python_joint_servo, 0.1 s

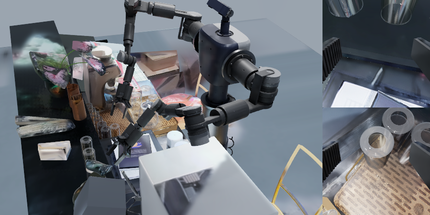R joints 10 68 -43 -95 56 18 56, 534 -191 166, 44 45 -78, 72 -69 1, 73. L joints -4 76 33 -100 -38 77 -120, 662 223 233, 74 19 -64, 23 -97 -2, 74. Camera 868 1475 1382, -28 -78 -56, -94 34 0
right.servo_j([0.180, 1.182, -0.751, -1.650, 0.975, 0.319, 0.983])
right.gripper.move(0.073)
left.servo_j([-0.074, 1.334, 0.570, -1.750, -0.656, 1.347, -2.089])
left.gripper.move(0.074)

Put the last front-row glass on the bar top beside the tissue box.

right.servo_j([0.193, 1.148, -0.787, -1.684, 0.963, 0.294, 0.998])
right.gripper.move(0.075)
left.gripper.move(0.075)
